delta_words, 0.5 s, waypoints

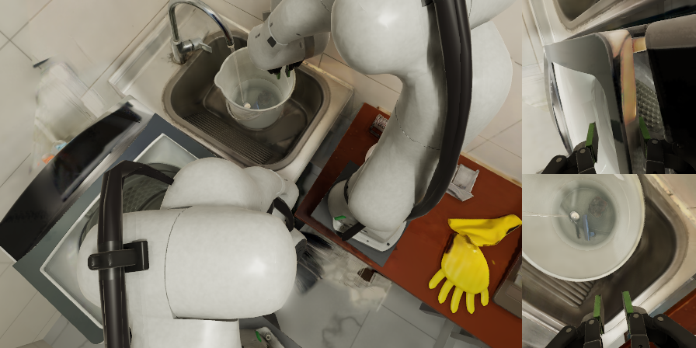R 67 876 583, 0 100 0, 96 0 28, 27. L -141 956 209, -66 57 49, 45 82 -34, 49. Camera 1052, 0 96 28, 100 0 0

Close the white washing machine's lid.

R close 1 L right 34 up 9 near 22 tipaway 1 tipleft 1 close 1
